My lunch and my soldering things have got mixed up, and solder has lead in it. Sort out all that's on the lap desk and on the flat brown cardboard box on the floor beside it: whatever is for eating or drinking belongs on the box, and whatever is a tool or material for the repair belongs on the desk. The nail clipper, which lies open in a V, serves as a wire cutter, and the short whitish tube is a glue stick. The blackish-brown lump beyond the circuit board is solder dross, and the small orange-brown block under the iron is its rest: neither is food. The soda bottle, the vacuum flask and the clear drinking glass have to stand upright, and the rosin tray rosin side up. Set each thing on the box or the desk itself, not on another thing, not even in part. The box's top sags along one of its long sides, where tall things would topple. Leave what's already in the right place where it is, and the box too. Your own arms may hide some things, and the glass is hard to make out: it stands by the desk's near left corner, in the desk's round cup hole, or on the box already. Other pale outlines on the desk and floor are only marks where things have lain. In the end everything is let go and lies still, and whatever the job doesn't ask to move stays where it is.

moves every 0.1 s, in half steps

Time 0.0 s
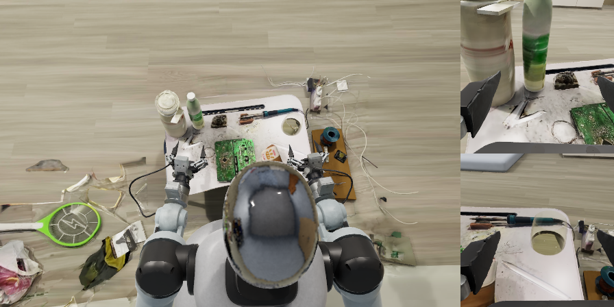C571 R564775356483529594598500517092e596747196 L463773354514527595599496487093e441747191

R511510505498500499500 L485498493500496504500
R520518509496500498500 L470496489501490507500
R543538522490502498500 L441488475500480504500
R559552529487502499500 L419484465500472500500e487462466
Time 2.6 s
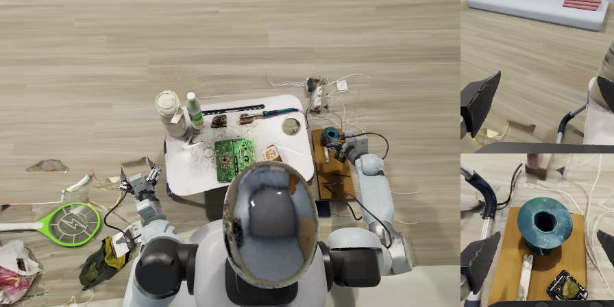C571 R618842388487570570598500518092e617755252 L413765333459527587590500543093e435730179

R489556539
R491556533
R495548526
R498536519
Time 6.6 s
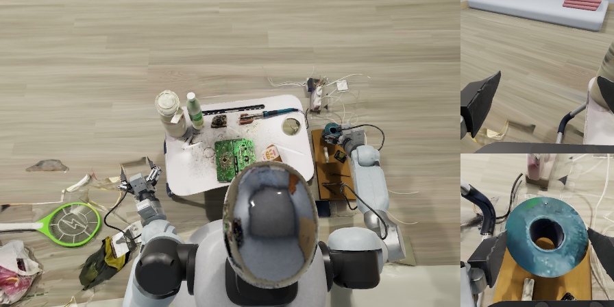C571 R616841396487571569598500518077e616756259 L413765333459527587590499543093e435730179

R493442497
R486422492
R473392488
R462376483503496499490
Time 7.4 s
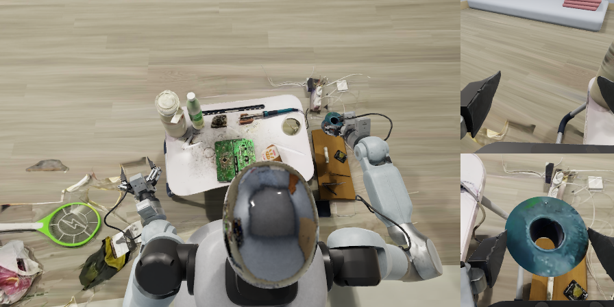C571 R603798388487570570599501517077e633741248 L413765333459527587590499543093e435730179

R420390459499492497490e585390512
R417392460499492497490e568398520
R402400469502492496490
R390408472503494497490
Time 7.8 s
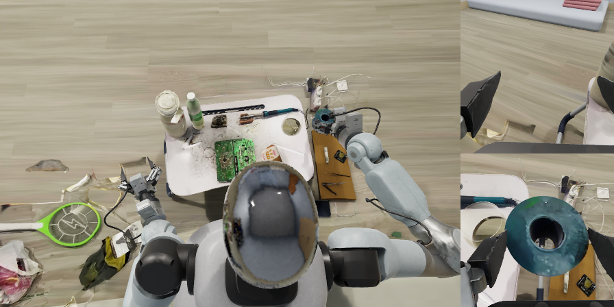C571 R586778381486571569598500519077e645725253 L413765333459527587590499543093e435730179

R373436475
R363456482e484514578
R354482487502494501490e460542587
R354494493502494501490
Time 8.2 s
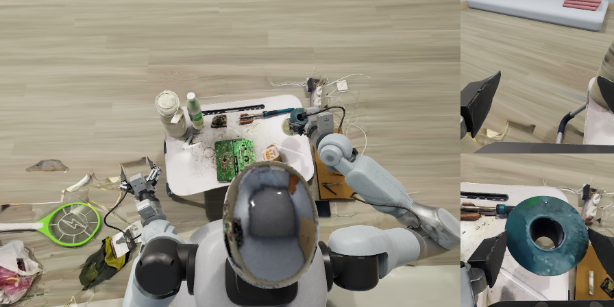C571 R561771378486571569598499520077e640728267 L413765333459527587590499543093e435730179

R366518496
R376530498499494502490e433552571
R416558501e462520551
R445574506
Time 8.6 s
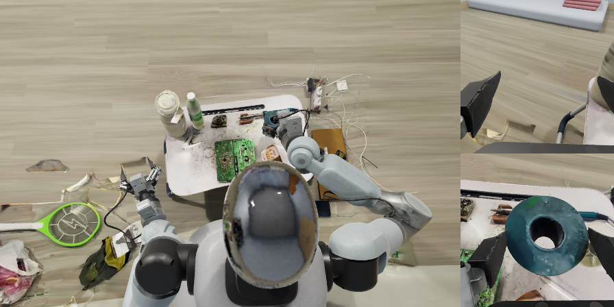C571 R539778378483570569597500523077e629739279 L413765333459527587590499543093e435730179

R474588504499498497490
R487586499e502494505
R502576496e511482509
R504558500
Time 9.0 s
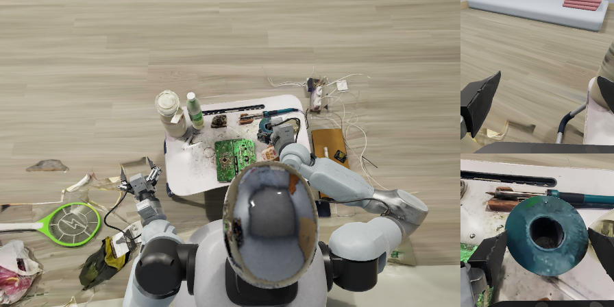C571 R536793378483570569597500524077e628739280 L413765333459527587590499543093e435730179

R503540503
R502532501
R499518497e505490509
R499510497e505490509
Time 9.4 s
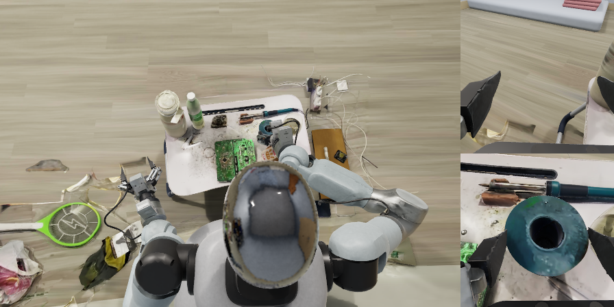C571 R537797379483570569597500524077e628738281 L413765333459527587590499543093e435730179

R500504500500498500516
R500504500500500500516
R500504500501500498514
R501504498499500497506
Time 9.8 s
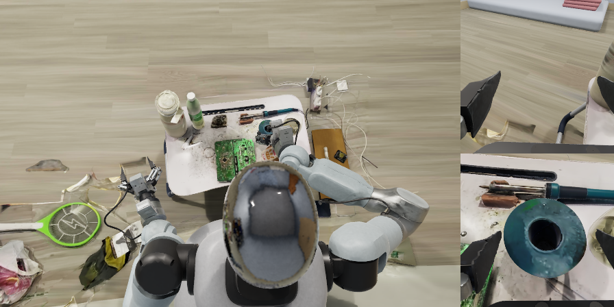C571 R537797379483570569597500524091e628738281 L413765333459527587590499543093e435730179

R499506497
R497506497
R500508496
R500508496
R500508496
R500508496
R500508496
R500508496
R502508496
R502506496
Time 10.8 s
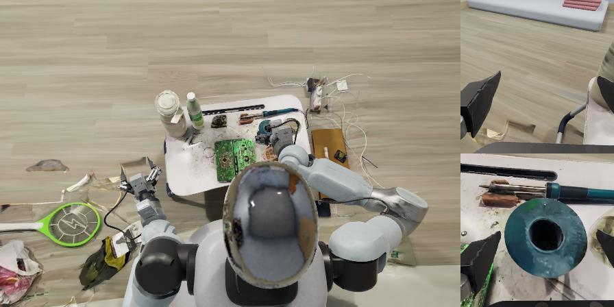C571 R537797379483570569597500524092e628738281 L413765333459527587590499543093e435730179

R501506498
R501504498
R501504498
R499504497
R499504497
R501504498
R501504498
R501504498
R501504498
R501504498
R499492488
R497478479
R505458469
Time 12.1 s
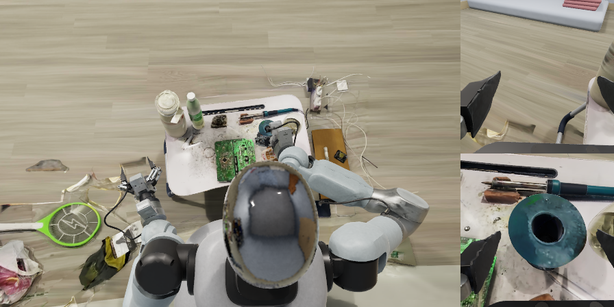C571 R537795376484571569597499524092e630736280 L413765333459527587590499543093e435730179

R518444464499498502500e541456492
R557460471497492501486e567422478
R586476484496488498486
R620502491492486494489
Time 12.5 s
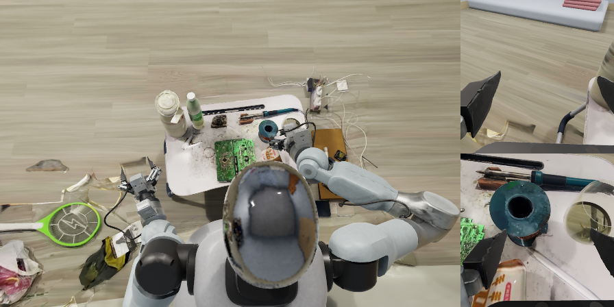C571 R549790370479574564595501531080e642722274 L413765333459527587590499543093e435730179

R631512498489484495500
R645530504488486492500
R644540506490486493500
R638554506488486492500
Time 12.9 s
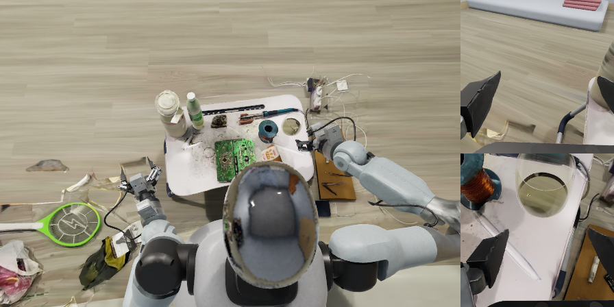C571 R574797369473579554590501544078e651705265 L413765333459527587590499543093e435730179

R638566506487486490500
R629574506489486491500
R627580505489488491500
R619590504488488492500
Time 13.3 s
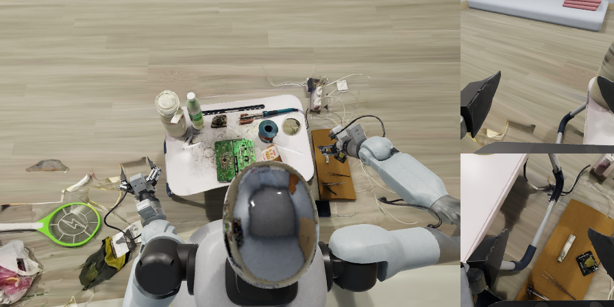C571 R598812368471585543584500555078e652702264 L413765333459527587590499543093e435730179

R612594505489488491500
R607602502489488491500
R599604503489488491500
R598608503489488491500
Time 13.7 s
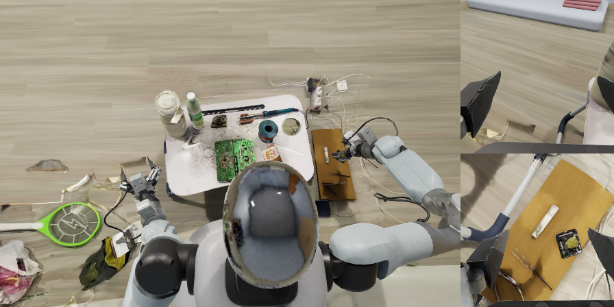C571 R617833368472590533577500564078e648710271 L413765333459527587590499543093e435730179

R591606502491488491500
R582592502492492490500
R572580502493494490500
R548552506495494496500
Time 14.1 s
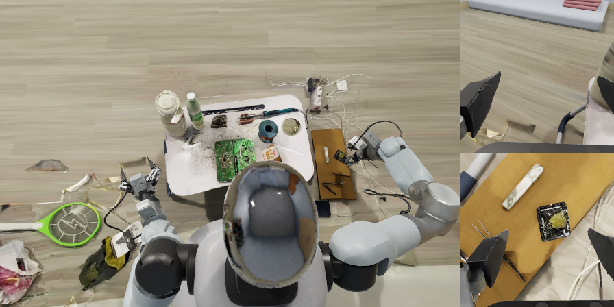C571 R630851367475593525572500570078e641720280 L413765333459527587590499543093e435730179

R537536501
R521514507e489516506
R508504501
R498498504
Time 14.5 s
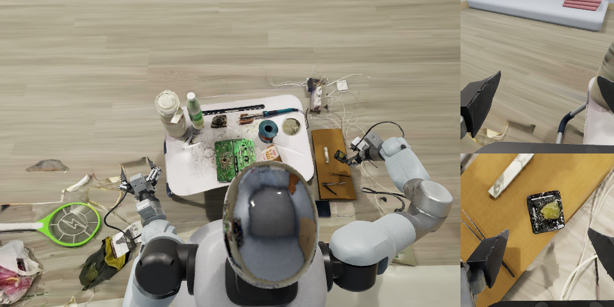C571 R634854368476594525571500570078e638724283 L413765333459527587590499543093e435730179

hold
hold
R496510505
R493522506501502498500
R489540510
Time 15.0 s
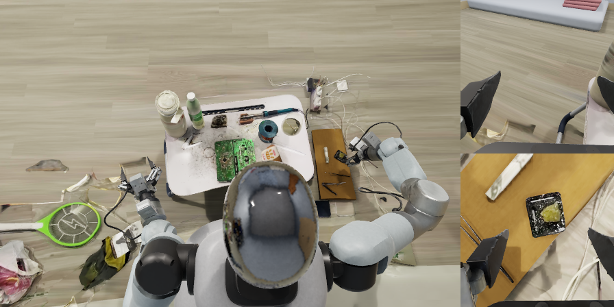C571 R633858369476594525572499570078e636726284 L413765333459527587590499543093e435730179

R488552512
R491548511
R496540509
R502526510
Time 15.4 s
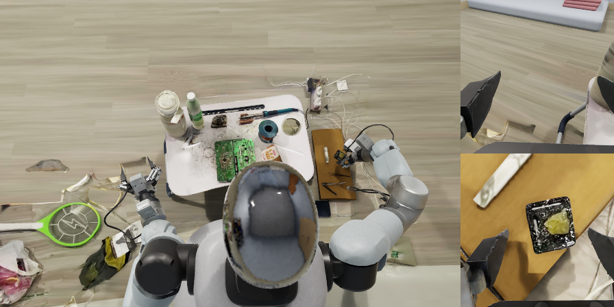C571 R630867370476594525572500570078e628733289 L413765333459527587590499543093e435730179

R500518509
R504508506
R503500503
R501498503
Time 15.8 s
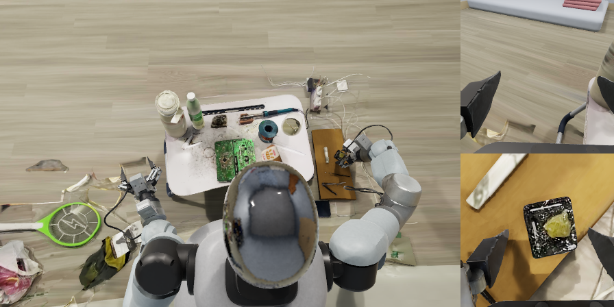C571 R631869371476594525572500569078e625735291 L413765333459527587590499543093e435730179

R501498503
R501498503
R501498503
R501498503
R501498503
R500498504
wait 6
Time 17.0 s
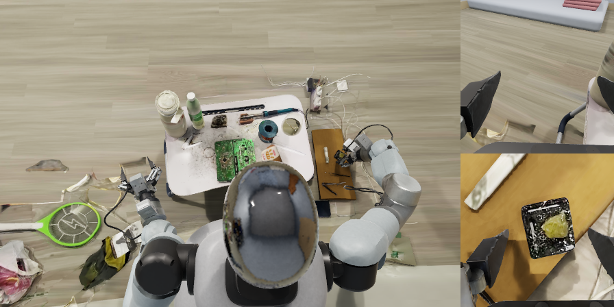C571 R631868371477594525572499569078e625735291 L413765333459527587590499543093e435730179

R498500499499502502460
R498500499500502500460
R502500501500502500460
R504502500500500500460
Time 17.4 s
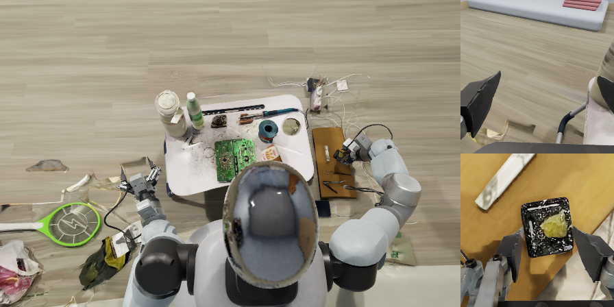C571 R630868372476594525572500569049e625735291 L413765333459527587590499543093e435730179

R505502498500500500460
R503502497499502497460
R503500497499502497460
R503486497
